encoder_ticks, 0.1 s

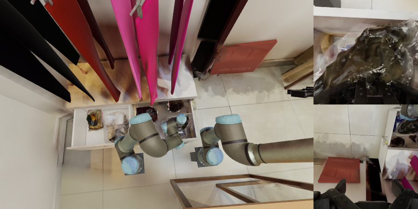R joints 1 -94 35 -33 -61 -91, 268 -577 1103, 48 0 -88, -4 100 -2, 88. L joints 20 -63 125 -152 -90 -71, 286 -99 340, 0 1 -100, -3 100 1, 17. Camera 41 109 1764, 32 -3 -95, -10 -100 0
2054,979,2450,1675,1353,1017,88,2274,1332,3471,313,1022,1240,17

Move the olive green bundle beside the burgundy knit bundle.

2054,979,2450,1675,1353,1017,88,2287,1254,3520,338,1021,1260,0
